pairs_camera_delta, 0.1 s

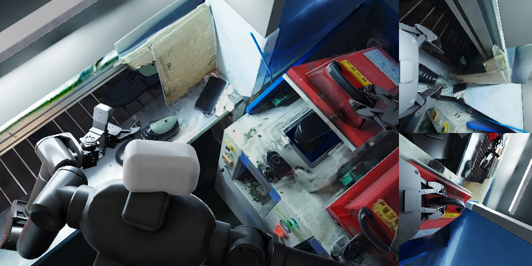R 410 -95 1084, -49 -38 79, 59 -81 -2, 26. L -246 -62 1408, 31 -48 82, 92 37 -13, 92. Camera 1530, 0 -37 -93

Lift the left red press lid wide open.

R: position x=+30 y=-37 z=-33 rotation rx=+0.3 ry=-1.5 rz=+3.3 grip=-26
